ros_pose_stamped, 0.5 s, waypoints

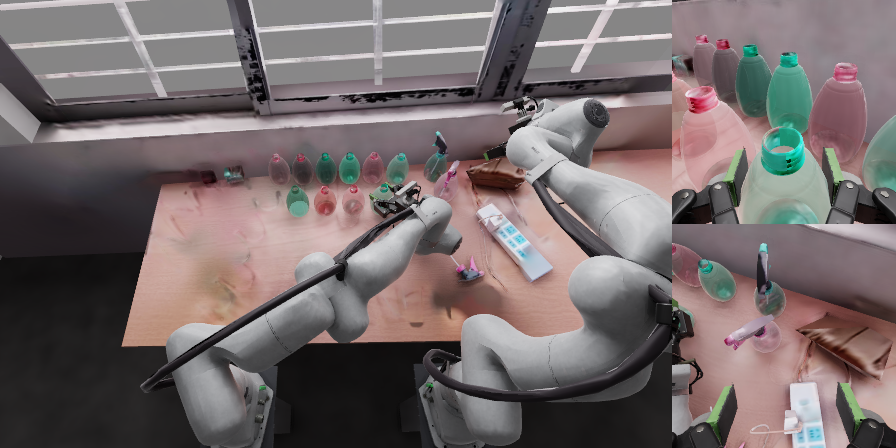R 634 -474 318, 44 20 -87, 41 -91 0, 88. L 653 -134 90, 75 63 -18, 64 -76 0, 68. Camera -107 8 1219, 49 1 -87, -1 -100 -2
right_pose: {position: {x: 0.6337, y: -0.4744, z: 0.3175}, orientation: {x: -0.946, y: -0.204, z: -0.245, w: 0.055}}
right_gripper: {position: 0.0876}
left_pose: {position: {x: 0.6533, y: -0.1341, z: 0.0902}, orientation: {x: -0.723, y: -0.262, z: -0.599, w: 0.221}}
left_gripper: {position: 0.0684}

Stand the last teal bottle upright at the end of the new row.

right_gripper: {position: 0.0875}
left_pose: {position: {x: 0.6459, y: -0.1365, z: 0.0918}, orientation: {x: -0.723, y: -0.262, z: -0.599, w: 0.221}}
left_gripper: {position: 0.0873}
